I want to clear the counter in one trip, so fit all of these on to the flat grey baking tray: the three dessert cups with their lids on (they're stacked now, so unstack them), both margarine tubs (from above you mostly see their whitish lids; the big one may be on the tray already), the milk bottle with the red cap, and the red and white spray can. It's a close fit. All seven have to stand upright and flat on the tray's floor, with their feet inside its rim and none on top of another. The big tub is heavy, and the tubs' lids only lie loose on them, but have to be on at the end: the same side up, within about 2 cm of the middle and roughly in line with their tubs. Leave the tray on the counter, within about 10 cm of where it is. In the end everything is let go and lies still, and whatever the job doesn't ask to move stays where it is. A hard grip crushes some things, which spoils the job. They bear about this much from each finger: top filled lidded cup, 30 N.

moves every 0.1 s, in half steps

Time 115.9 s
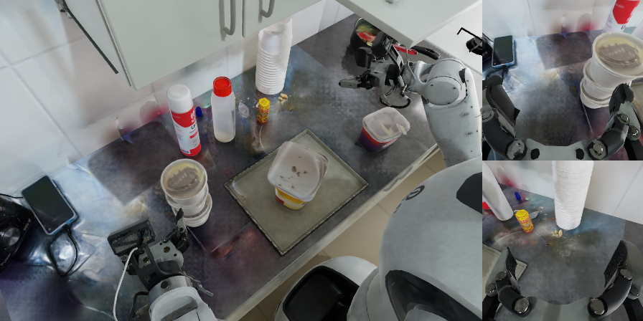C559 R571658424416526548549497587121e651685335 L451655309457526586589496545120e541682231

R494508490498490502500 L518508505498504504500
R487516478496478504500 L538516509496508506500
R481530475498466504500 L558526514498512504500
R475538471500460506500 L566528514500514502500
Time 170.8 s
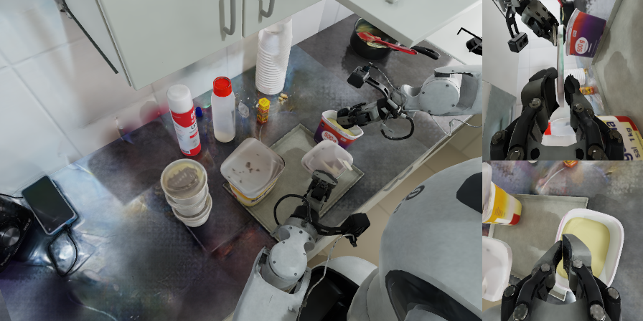C559 R566675390425563519551536578001e691620369 L552669344549511587492599492008e490648217

R533478515507502520506
R549488520509508526506
R553496518511510530500
R556508510509514530511
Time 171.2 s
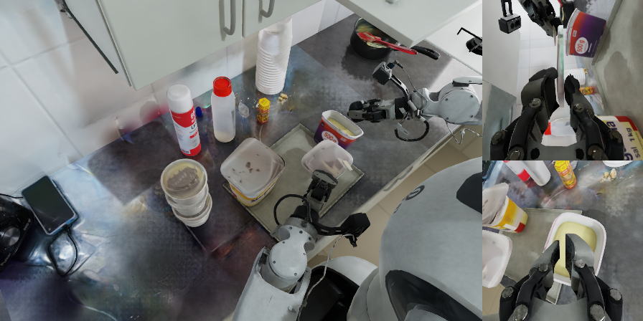C559 R574671394414544527546539580009e700618355 L552669344549511587492599492008e490648217

R554512506511516530509
R552518494511518530520
R554522488509520528516
R555530474505524524534
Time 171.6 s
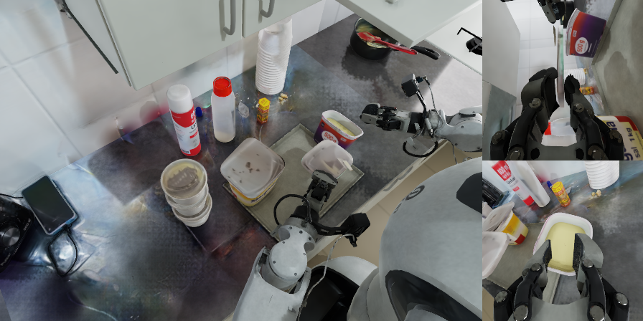C559 R584672393412520542547542578034e703616348 L552669344549511587492599492008e490648217

R553534464505526524526e495492516
R538546447501526516540e482506551
R524560433494524508535
R502552438492516502539
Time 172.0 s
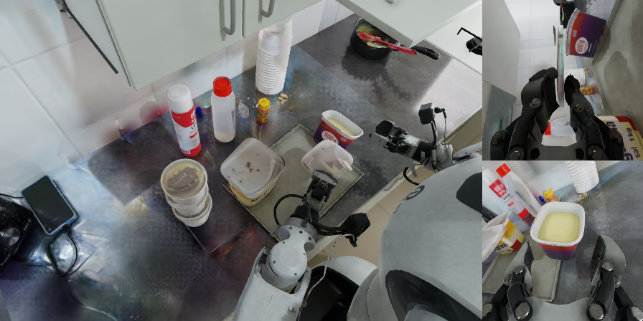C559 R591680384420510559556546568085e697619358 L552669344549511587492599492008e490648217

R486548450490508496523
R477540467492506494520
R469536473494502494511e350530637
R453538474494496492511
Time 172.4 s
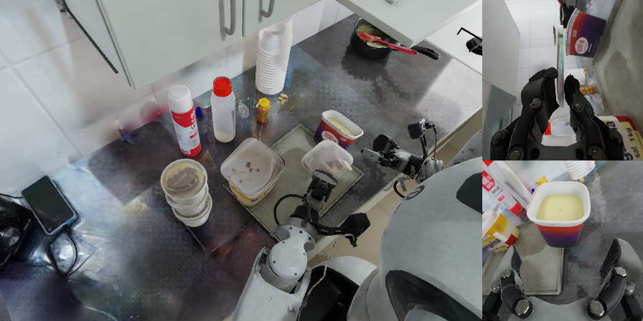C559 R587686379424514563561548563110e677625382 L552669344549511587492599492008e490648217

R454544488490500492506
R470522495
R490504496e504510496
Re516504491
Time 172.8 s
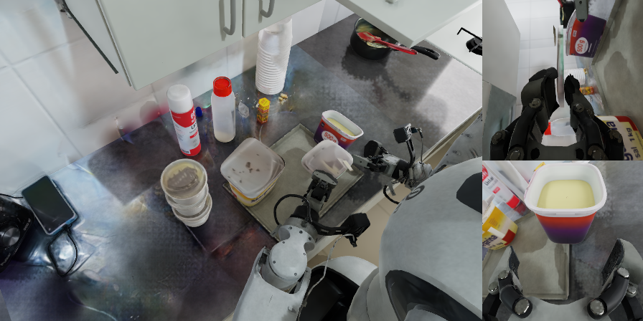C559 R581692377424519562563548561115e668630386 L552669344549511587492599492008e490648217

R504504504
hold
hold
hold
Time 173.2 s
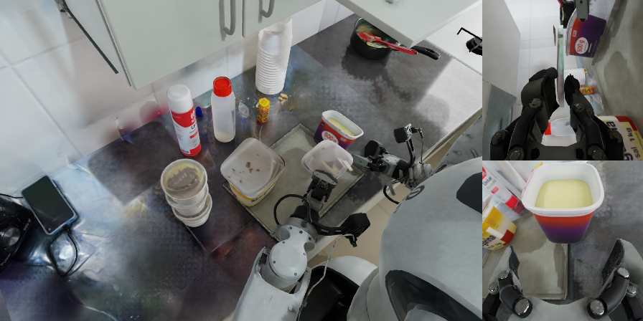C559 R582692377425520563563548561115e669630386 L552669344549511587492599492008e490648217

hold
R490502512498502496500
R479504523494504492500
R471498529490504492500e520490491
R469496531490502492500e524490489
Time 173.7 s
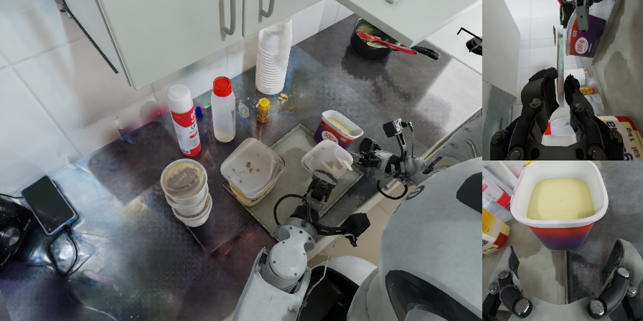C559 R577694382427528562567548557115e670628386 L552669344549511587492599492008e490648217

R471498535490504492500
R471498533490504492500
R473494529492504492500
R475494527492504494500
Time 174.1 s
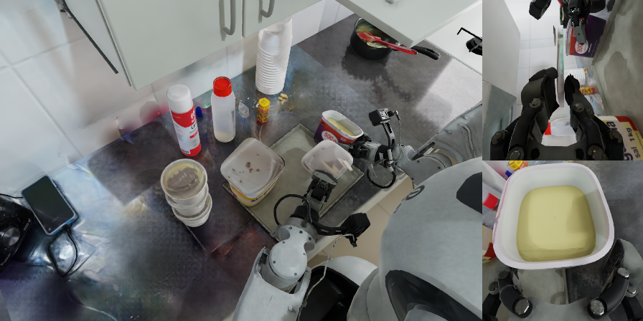C559 R573695387431537562572547552115e671626385 L552669344549511587492599492008e490648217

R482494515496500498494
R492494504500500500494
R500498502500500500487
R498498500500500500487
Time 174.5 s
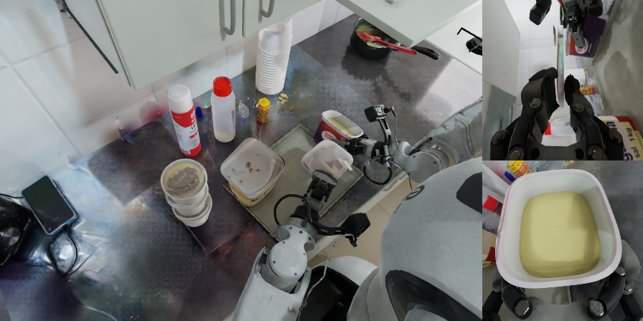C559 R571694389432539562572547550104e671625386 L552669344549511587492599492008e490648217

R500500500500500500487
R498498498500500500487
R500500498500500500487
R500500500500500500487
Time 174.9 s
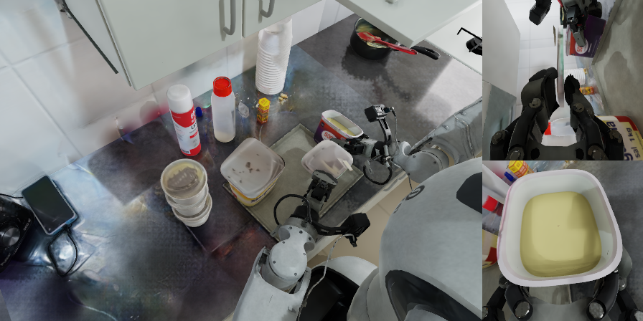C559 R571694389432539562572547550090e671625386 L552669344549511587492599492008e490648217

R500500500500500500487
R500500500500500500490
R500500500500500500491
R500500500500500500494
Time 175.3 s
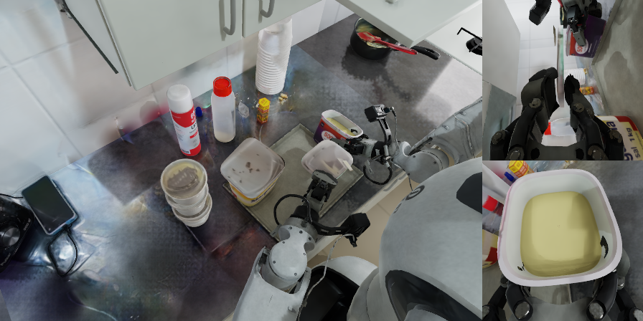C559 R571694389432539562572547550087e671625386 L552669344549511587492599492008e490648217

R500500500500500500494
R498492504502494498504
R494484510504486496500
R494480514508484496500
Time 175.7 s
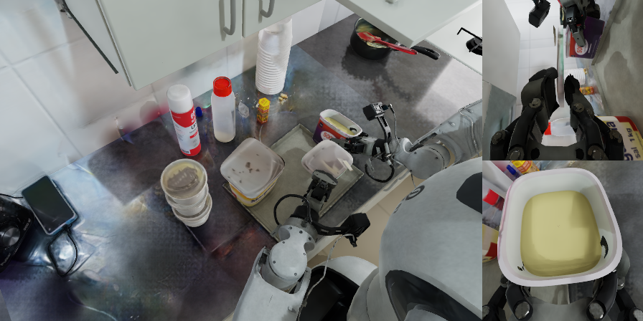C559 R570693389429540558570545555087e674624384 L552669344549511587492599492008e490648217

R497478516510484496500
R496482514510482494500
R497484516512484496500
R496486514514484496500
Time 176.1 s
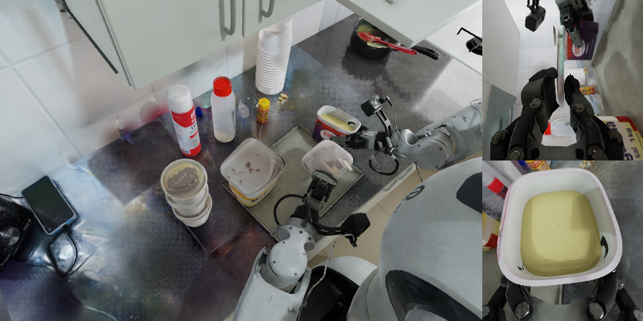C559 R569691391423540549563537568087e683622378 L552669344549511587492599492008e490648217

R496488512514482494500
R496488512514482496500
R496486514514482496500
R498490510514484496500
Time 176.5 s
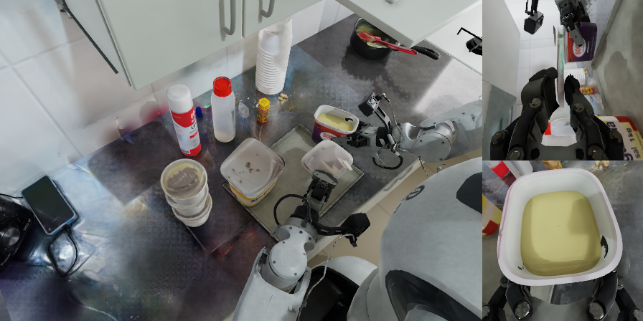C559 R569690391419541542555528579087e688622373 L552669344549511587492599492008e490648217

R496488512516486497500
R498492508508492498500
R500494506
R498492504
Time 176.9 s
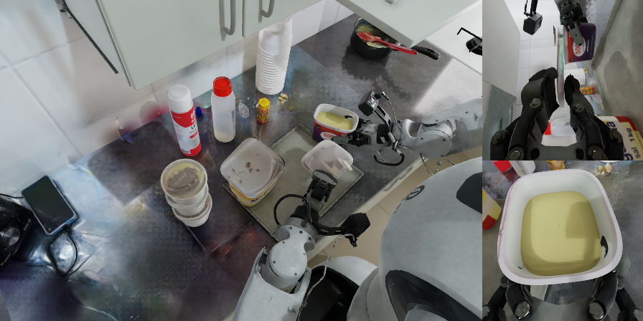C559 R569690392417541539550522583087e689622371 L552669344549511587492599492008e490648217

R496492502
R496492502
R496494502
R498496502
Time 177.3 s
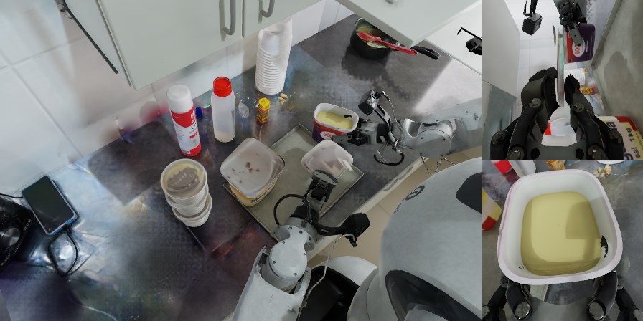C559 R569689393417540539550522583087e689622371 L552669344549511587492599492008e490648217

hold
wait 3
R498500494508486500500
R498502490514474498500
R504508490516468495500
